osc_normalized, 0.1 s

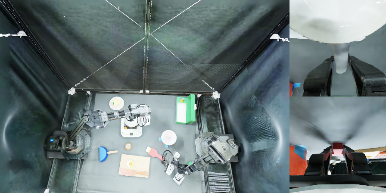R -79 -134 12, 37 64 -68, -86 52 1, 22. L 195 -15 63, 9 1 -100, 98 18 9, 19. Camera -206 16 1263, 43 -2 -90, 2 -100 3

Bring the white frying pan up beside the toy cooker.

[0.000, 0.000, 0.000, 0.000, 0.000, 0.000, 1.00, -0.040, 0.057, 0.078, -0.007, 0.005, -0.107, 1.00]
